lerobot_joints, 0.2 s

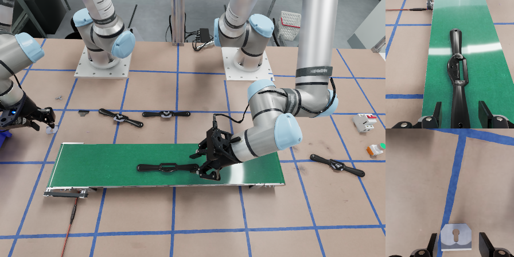R joints 55 -83 130 -137 -89 -47, 419 -504 45, 0 0 -100, 19 -98 0, 50. L joints -90 -116 -101 -51 47 89, 600 56 119, -1 -67 -74, -100 1 0, 46. Camera 808 13 706, -50 7 -86, 3 100 6
{"right_j1.pos": 54.6, "right_j2.pos": -83.4, "right_j3.pos": 130.2, "right_j4.pos": -137.2, "right_j5.pos": -89.2, "right_j6.pos": -46.8, "right_grip.pos": 57, "left_j1.pos": -89.7, "left_j2.pos": -116.1, "left_j3.pos": -101.1, "left_j4.pos": -51.3, "left_j5.pos": 47.4, "left_j6.pos": 89.5, "left_grip.pos": 52}

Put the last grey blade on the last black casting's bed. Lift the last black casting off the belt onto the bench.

{"right_j1.pos": 54.4, "right_j2.pos": -83.4, "right_j3.pos": 130.3, "right_j4.pos": -137.2, "right_j5.pos": -89.0, "right_j6.pos": -48.2, "right_grip.pos": 57, "left_j1.pos": -89.7, "left_j2.pos": -116.0, "left_j3.pos": -101.1, "left_j4.pos": -51.2, "left_j5.pos": 47.4, "left_j6.pos": 89.5, "left_grip.pos": 53}
